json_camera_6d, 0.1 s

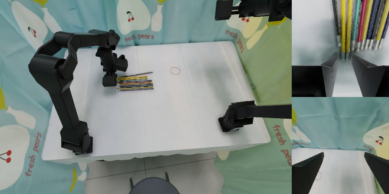R 315 -320 533, -10 -41 90, 99 -12 5, 86. L -170 -97 744, -2 50 87, 9 87 -49, 26. Camera 634, 0 -45 -89
{"right": {"position": [0.315, -0.320, 0.533], "rotation": [-0.083, -0.903, -0.422, 0.992, -0.116, 0.055], "gripper": 0.086}, "left": {"position": [-0.170, -0.097, 0.744], "rotation": [0.996, -0.067, 0.058, 0.087, 0.866, -0.492], "gripper": 0.026}}

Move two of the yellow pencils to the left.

{"right": {"position": [0.314, -0.320, 0.533], "rotation": [-0.082, -0.903, -0.422, 0.992, -0.116, 0.056], "gripper": 0.086}, "left": {"position": [-0.170, -0.096, 0.745], "rotation": [0.996, -0.065, 0.061, 0.087, 0.866, -0.492], "gripper": 0.020}}
